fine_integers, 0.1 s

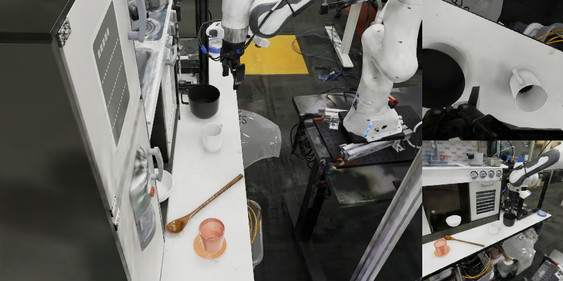R 524 -39 221, 4 8 -100, -24 97 7, 88. Camera 741 1086 1069, -9 -71 -70, -99 13 0
52413,-3870,22149,-3710,30625,1221,8760

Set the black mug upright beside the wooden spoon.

54469,-6677,19626,-5155,30076,387,8760
